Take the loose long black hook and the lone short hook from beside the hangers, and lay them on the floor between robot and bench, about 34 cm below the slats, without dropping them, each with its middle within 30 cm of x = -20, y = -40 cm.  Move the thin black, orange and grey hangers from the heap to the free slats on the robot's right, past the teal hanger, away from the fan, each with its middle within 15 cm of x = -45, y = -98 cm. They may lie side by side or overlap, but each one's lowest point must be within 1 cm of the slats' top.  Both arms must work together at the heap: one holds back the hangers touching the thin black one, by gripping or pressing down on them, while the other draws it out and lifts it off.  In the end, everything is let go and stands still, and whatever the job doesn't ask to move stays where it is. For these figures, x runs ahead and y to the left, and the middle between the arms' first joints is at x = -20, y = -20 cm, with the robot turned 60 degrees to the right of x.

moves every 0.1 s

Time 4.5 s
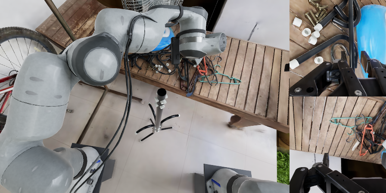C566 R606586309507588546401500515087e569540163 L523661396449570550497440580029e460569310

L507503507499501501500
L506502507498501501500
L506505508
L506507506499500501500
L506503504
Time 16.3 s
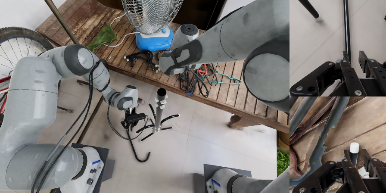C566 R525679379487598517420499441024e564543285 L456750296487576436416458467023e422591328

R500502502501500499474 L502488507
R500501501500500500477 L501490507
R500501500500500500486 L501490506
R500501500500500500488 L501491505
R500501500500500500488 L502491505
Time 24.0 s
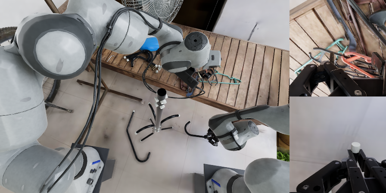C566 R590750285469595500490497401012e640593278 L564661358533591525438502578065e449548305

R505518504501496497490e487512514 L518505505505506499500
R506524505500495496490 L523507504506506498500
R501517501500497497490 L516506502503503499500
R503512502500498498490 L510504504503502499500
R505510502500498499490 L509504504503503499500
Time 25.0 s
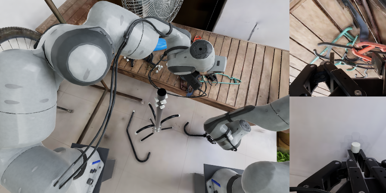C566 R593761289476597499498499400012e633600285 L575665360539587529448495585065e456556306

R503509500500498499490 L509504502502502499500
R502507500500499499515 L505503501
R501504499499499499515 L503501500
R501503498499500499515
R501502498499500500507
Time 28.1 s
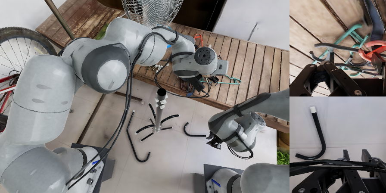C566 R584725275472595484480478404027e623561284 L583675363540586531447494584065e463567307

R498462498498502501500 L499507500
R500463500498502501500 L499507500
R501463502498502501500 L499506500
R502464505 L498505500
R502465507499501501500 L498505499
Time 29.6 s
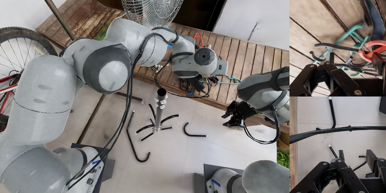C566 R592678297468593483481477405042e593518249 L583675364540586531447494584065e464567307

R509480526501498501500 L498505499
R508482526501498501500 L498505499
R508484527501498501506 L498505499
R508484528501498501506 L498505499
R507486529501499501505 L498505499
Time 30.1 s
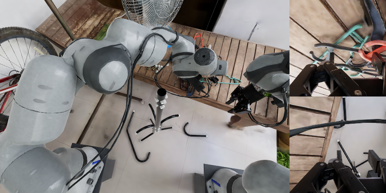C566 R596670310468593485485479403048e592518248 L583675364540586531447494584065e464567307

R506488530501499502500 L498505499
R506490531501498501500 L498505499
R506490532501498501500 L498505499
R504491532501498501507 L498505499
R503491532501498501507 L498505499
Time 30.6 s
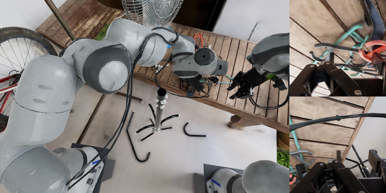C566 R599663328466593487489482402052e597521253 L583675364540586531447494584065e464567307

R503493533501498501506 L498505499
R502494533501498501500 L498505499
R501495533502498501500 L498505499
R501495533 L498505499
R499495533501499500500 L498505499
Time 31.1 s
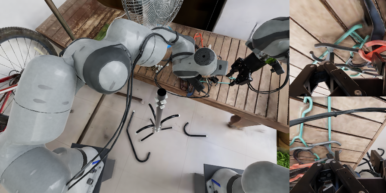C566 R600660346466593489493486401055e603525261 L583675364540586531447494584065e464567307

R498497534501498501500 L498505499
R497498534502498501500 L498505499
R496499534 L498505499
R494498533501499500500 L498505499
R492499534501498500500 L498505499
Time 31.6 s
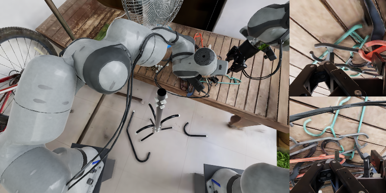C566 R597659364465593491496489401055e606532270 L583675364540586531447494584065e464567307

R491500533502498501500 L498505499
R490501533 L498505499
R487501531501499500500 L498505499
R486501531502499500500 L498505499
R482501530 L498505499
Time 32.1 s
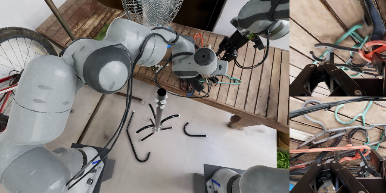C566 R591660380465593494498492400055e606541279 L583675364540586531447494584065e464567307

R482502529502499500500 L498505499
R479503526 L498505499
R476502524501500500500 L498505499
R475502522502500500500 L498505499
R474502520 L498505499
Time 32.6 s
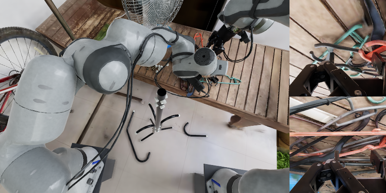C566 R580661392465594496499495400055e604548286 L583675364540586531447494584065e464567307

R484502511 L498505499
R485501508501500500500 L498505499
R485500507 L498505499
R479500509 L498505499
R486501506 L498505499
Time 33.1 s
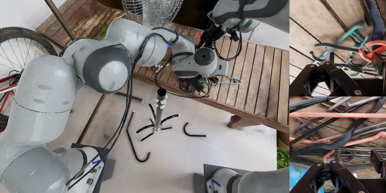C566 R569662397465594497500497400055e599551289 L583675364540586531447494584065e464567307

R493500504501501500500 L498505499
R494500502 L498505499
R488500502 L498505499
R489500501 L498505499
R494500502 L498505499
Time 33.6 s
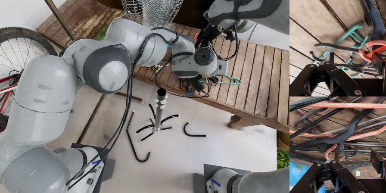C566 R565662398465594498499497400055e598551290 L583675364540586531447494584065e464567307

R494500502501500501500 L498505499
R492500503 L498505499
R491500502 L498505499
R495499501 L498505499
R499499501 L498505499
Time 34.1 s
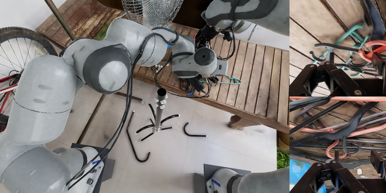C566 R562662399465594499499498400055e597552291 L583675364540586531447494584065e464567307

L498505499
L498505499
L498505499
L498505499
L498505499
L498505499
L498505499
L498505499
L498505499
L498505499
L498505499
R499508499501499499500 L498505499
R498517499502497499500 L498505499
R495524499502498499500 L498505499
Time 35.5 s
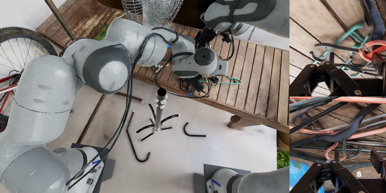C566 R562666399465594499501500400055e597553291 L583675364540586531447494584065e464567307

R494523500 L498505499
R495516501 L498505499
R497511501 L498505499
R499508502 L498505499
R499506502 L498505499
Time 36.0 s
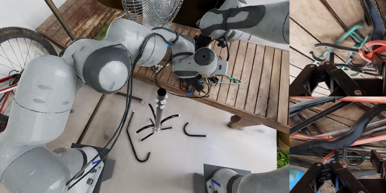C566 R559673398465594499502500400055e597556293 L583675364540586531447494584065e464567307

R500504502500500500460 L498505499
R500503501500500499460 L498505499
R501502501500500499460 L498505499
R500501500501500499460 L498505499
R500501501501500499460 L498505499
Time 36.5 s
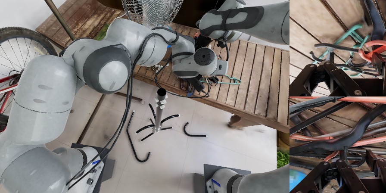C566 R559674399465594500502500400040e597557294 L583675364540586531447494584065e464567307

R500501500500500500460 L498505499
R493499506500500500460 L498505499
R486497513 L498505499
R480495518 L498505499
R481496518 L498505499
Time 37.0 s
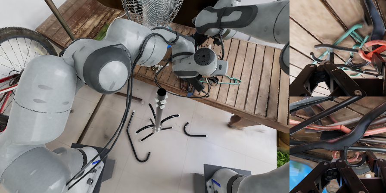C566 R554672403464593500502501400040e594559296 L583675364540586532447494584065e464567307

R484496517 L498505499
R485497517 L498505499
R486491515 L498505499
R488485514 L498505499
R494467508 L498505499
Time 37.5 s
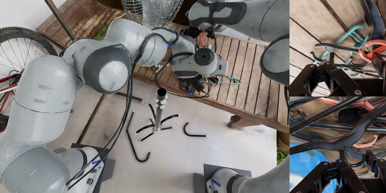C566 R546666411464593500502501400040e589565299 L583676364540586531447494584065e464568307

R499454503 L498504499
R502467498 L498504499
R501489497 L498504499
R500509499 L498504499
R499505502 L498504499
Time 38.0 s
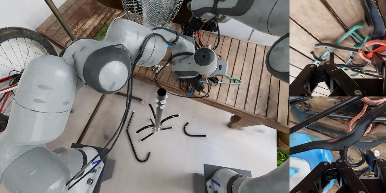C566 R546657411464593500502500400040e588561297 L583676364540586531447494584065e464568307

R500497501 L498504499
R500498500 L498504499
L498504499
L498504499
L498504499
L498504499
L498504499
L498504499
L498504499
L498504499
L498504499
R511502491499502498490 L495491497
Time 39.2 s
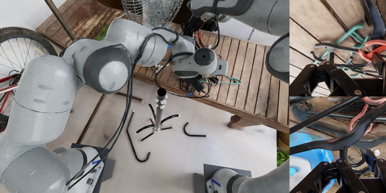C566 R546657411465594500501500400040e588560296 L583675363540586531447494584065e463566307

R522505482498503496490 L493477496
R529505476498503495490 L486468493
R527504477498503496490 L480467492500502501500
R525504477498503496490 L473478489499504500500
R525504476498503496490 L471483489498504499500
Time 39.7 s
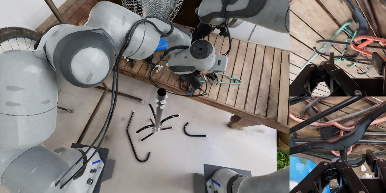C566 R560659400473596498495496400040e592550291 L575663361541586530449494586065e456554305

R526502476499502496490 L468486490498504499500
R526502476499502497490 L469486489499504500500
R525502476499502497490 L469485488499504500500
R525503476499502498490 L469486489499504500500
R524501476500501498490 L468486489499505500500
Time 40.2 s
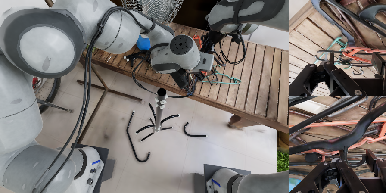C566 R572660389478597497491494401040e594542284 L561657357543586526454496589065e445544304

R525501476500501498490 L468487489499505500500
R525501476499502498490 L469486488499504500500
R523502476 L469486489499504500500
R523502476500501499490 L471487489499504500500
R524502475500501498490 L471488490499504499500
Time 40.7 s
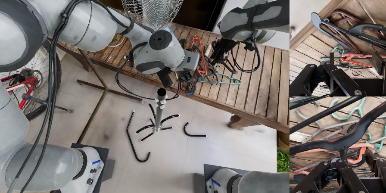C566 R585661377481598496488494401040e597535277 L545651352545587522460497592065e432535300

R524502475 L474490490499504499500
R523502476500501499490 L476490490499503500500
R525503477500501499490 L479491492499503501500
R524503476500501499490 L481492493
R522503476 L483493493500502500500
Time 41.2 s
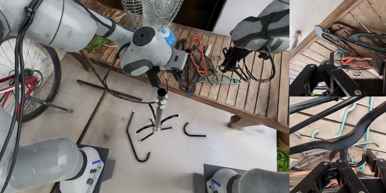C566 R599663364484599496486493401040e599530270 L534647349547587519465499594065e420530297

R523504476500501499490 L484494493500503500500
R524506476 L485494494
R523506477 L486495496
R522507477 L489496494500502501500
R523507477500500500490 L490496494
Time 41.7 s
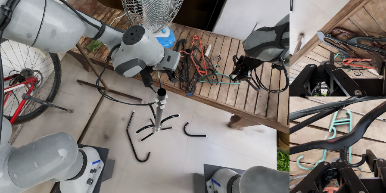C566 R611666353486599496485493401040e600527265 L528644347547586517468499595065e414528294

R522509477 L489497496
R522510477 L490497496499501500500
R522512478500500499490 L492497495
R522512478 L492498497500502500500
R519513481 L493499497
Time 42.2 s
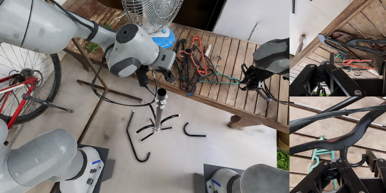C566 R624672340487599495484493402040e604527262 L524643346548586516469499595065e409528293

R517512484 L495499496
R513511489 L496499497
R506507495 L497500498
R505506496 L497500498
R506506495 L497499498
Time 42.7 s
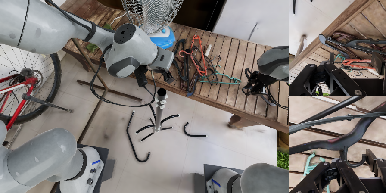C566 R629676335487599495484493402040e606528262 L523642346548586516469500595065e408527292

R507507493 L497500498
R505506495 L497500498500501501500
R504505496 L498500497
R504505496 L497500498
R505506496 L497500498
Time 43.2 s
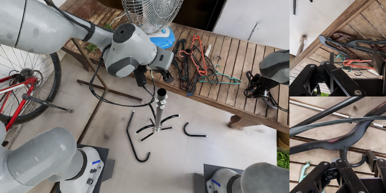C566 R632679333487599495484493402040e608528262 L522642345548586516470499595065e407527292

R504505497 L497500498
R502503499500500501514 L499500497
R501501499500500501514 L499501498
R500500500501500501514 L499501498
R498500501500500500509 L499501498
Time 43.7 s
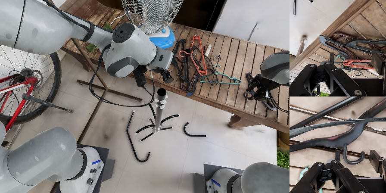C566 R633680332486599496484493402054e609529263 L522642345548586516470499595065e407527292

R498500501 L499501498
L499501498
L499501499
hold
hold
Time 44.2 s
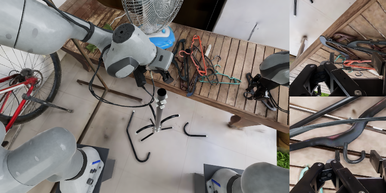C566 R632680332487599495484493402054e608529262 L522642345548586515470499595065e407527292

hold
R497486503
R495472506
R486470514500507500500
R479481520500513499500
R476493524500516499500
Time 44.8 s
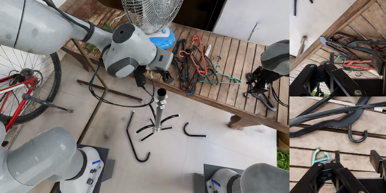C566 R626670339487599497471493404054e603525260 L521642345548587516470499595065e407527292

R478493525500517498500
R481491524499517498500
R478492524499517498500
R478493525499518498500
R479494525499518498500
